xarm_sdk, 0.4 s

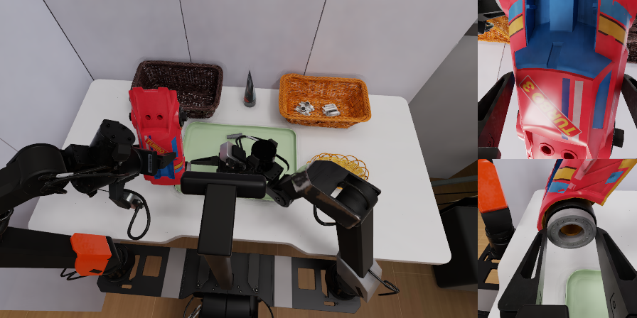R 204 102 165, -8 100 -1, 100 8 -2, 39. L 206 181 244, 68 -29 -67, 22 96 -18, 90. Camera -109 -34 799, 49 3 -87, 8 -100 1
right.set_servo_cartesian([204.2, 101.8, 164.8, -123.9, -88.6, 38.3])
right.set_gripper_position(359)
left.set_servo_cartesian([206.4, 180.6, 243.9, -164.8, 45.7, 178.0])
left.set_gripper_position(818)

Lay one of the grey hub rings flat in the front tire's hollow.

right.set_servo_cartesian([203.9, 104.3, 166.3, -159.8, -86.0, 74.3])
right.set_gripper_position(244)
left.set_servo_cartesian([206.5, 180.6, 243.9, -164.9, 45.7, 178.0])
left.set_gripper_position(453)
